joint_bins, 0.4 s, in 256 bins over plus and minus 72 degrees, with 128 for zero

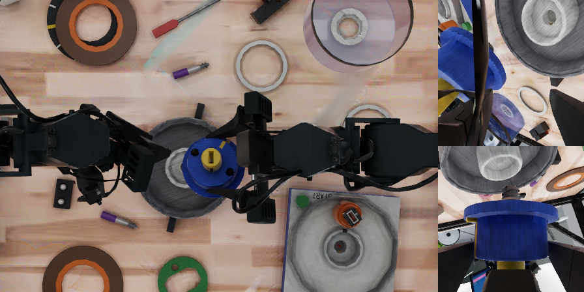R joints 0 94 51 14 -7 11, -21 10 163, -12 87 -48, -98 -1 22, 74. L joints 1 71 42 -14 1 117, 6 100 151, -1 -72 -69, 43 62 -65, 46. Camera 4 6 856, 0 0 -100, 1 -100 0

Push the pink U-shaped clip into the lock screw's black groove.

128 128 128 128 128 128 103 133 131 120 115 130 57 170
